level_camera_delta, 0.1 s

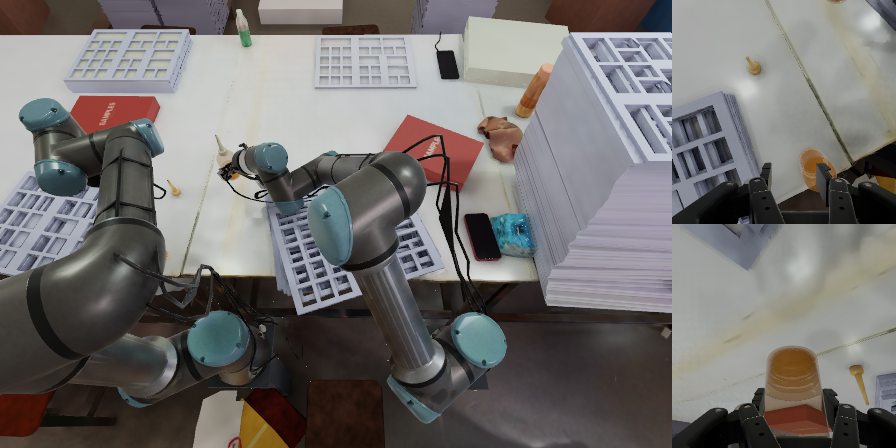R -345 865 726, -60 65 47, -61 0 -79, 59. L -569 779 526, 0 100 0, 86 0 -51, 48. Camera 984, -1 86 51, 100 1 0

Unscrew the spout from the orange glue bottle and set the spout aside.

R396523431500486500461 L500500500500500500501
